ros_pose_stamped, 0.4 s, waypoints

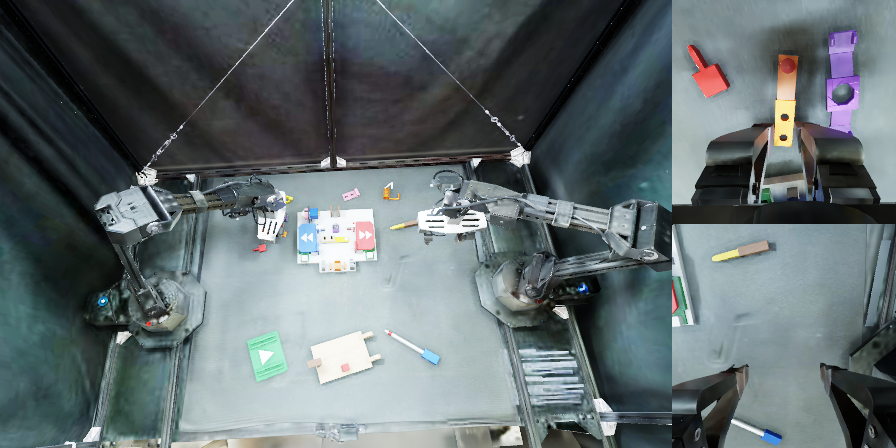R 95 -258 153, 0 0 -100, -5 -100 0, 62. L 211 170 12, 0 4 -100, 98 -20 -1, 15. Camera -269 8 1036, 44 -1 -90, -5 -100 -2
right_pose: {position: {x: 0.0946, y: -0.2580, z: 0.1526}, orientation: {x: 1.000, y: -0.023, z: 0.000, w: 0.001}}
right_gripper: {position: 0.0623}
left_pose: {position: {x: 0.2107, y: 0.1698, z: 0.0124}, orientation: {x: -0.776, y: -0.631, z: -0.013, w: 0.017}}
left_gripper: {position: 0.0153}

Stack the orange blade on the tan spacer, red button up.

right_pose: {position: {x: 0.0944, y: -0.2579, z: 0.1528}, orientation: {x: 1.000, y: -0.022, z: 0.000, w: 0.001}}
right_gripper: {position: 0.0624}
left_pose: {position: {x: 0.2107, y: 0.1688, z: 0.0436}, orientation: {x: -0.778, y: -0.628, z: -0.013, w: 0.011}}
left_gripper: {position: 0.0089}
